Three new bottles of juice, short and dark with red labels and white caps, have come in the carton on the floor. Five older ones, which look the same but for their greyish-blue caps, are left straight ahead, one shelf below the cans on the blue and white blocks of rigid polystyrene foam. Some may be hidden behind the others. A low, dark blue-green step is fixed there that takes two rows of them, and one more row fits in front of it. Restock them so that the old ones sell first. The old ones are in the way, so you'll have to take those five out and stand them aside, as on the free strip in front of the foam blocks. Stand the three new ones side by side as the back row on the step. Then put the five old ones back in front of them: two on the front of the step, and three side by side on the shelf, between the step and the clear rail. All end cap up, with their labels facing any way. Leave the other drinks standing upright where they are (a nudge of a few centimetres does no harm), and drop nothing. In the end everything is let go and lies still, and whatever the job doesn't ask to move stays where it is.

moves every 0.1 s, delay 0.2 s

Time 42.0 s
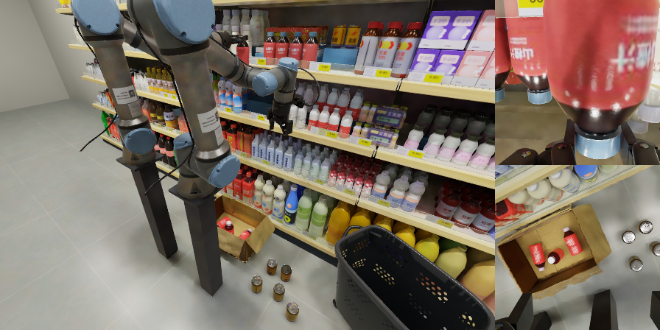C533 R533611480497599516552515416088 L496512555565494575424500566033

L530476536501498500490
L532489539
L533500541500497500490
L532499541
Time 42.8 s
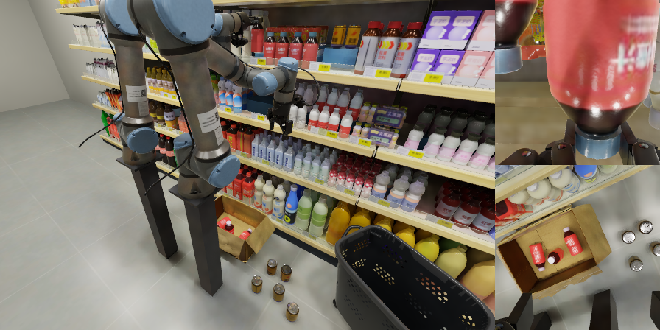C533 R533611480497599516552515416088 L515498577563494577423500563033

L500529500
L501527500
L500517500
L500508500
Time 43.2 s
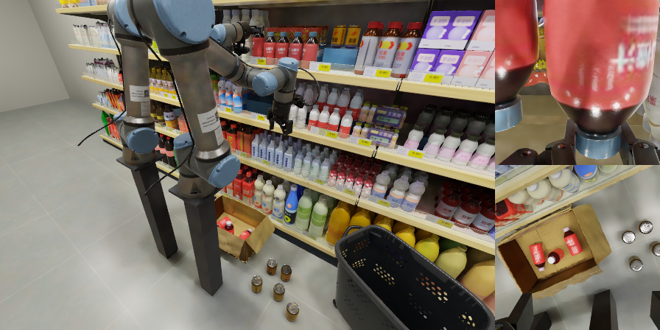C533 R533611480497599516552515416088 L516507579563493578422500563033

hold
hold
hold
R495513504500503501467 L500500500500500500522
R490526508499506501467 L500500500500500500522
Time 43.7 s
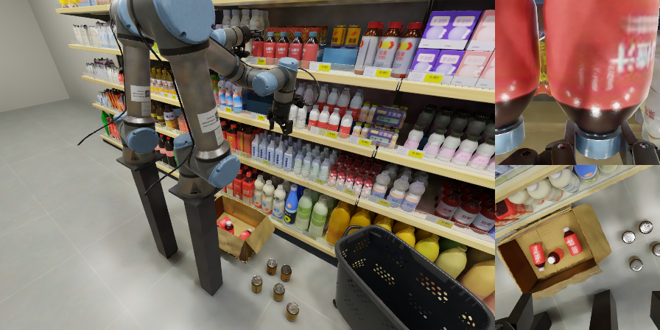C533 R533611480497599516552515416088 L516510579563494578422500563033

R482546514498511501468 L491500488500500500522
R478555516496514500483 L481500476500501500515
R474563518496516501500 L469500461500502500500
R474563519496516501500 L465500455500503500500
